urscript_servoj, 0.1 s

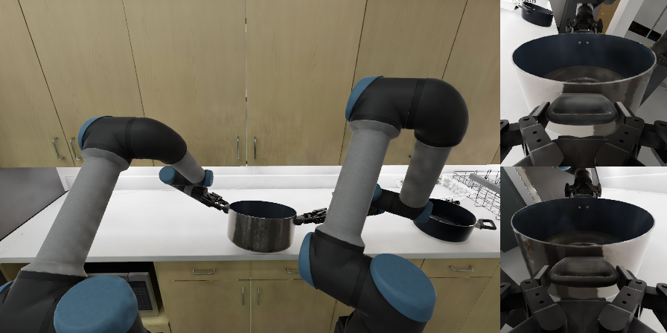R joints -221 -56 121 -101 -34 -127, 486 -263 189, 21 92 -33, 88 -32 -35, 75. L joints -190 -36 80 -93 -155 111, 611 86 189, -43 -84 -33, -88 31 36, 74. Camera -300 39 800, 91 -8 -41, -8 -100 0
servoj([-3.8575, -0.9833, 2.1197, -1.7694, -0.5903, -2.2103]) # right
rq_move(31) # right
servoj([-3.3229, -0.6326, 1.3887, -1.6268, -2.7050, 1.9303]) # left
rq_move(32) # left

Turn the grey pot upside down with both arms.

servoj([-3.8410, -0.9968, 2.1189, -1.7121, -0.5855, -2.1878]) # right
rq_move(151) # right
servoj([-3.3053, -0.6470, 1.3780, -1.5193, -2.7018, 1.9536]) # left
rq_move(153) # left
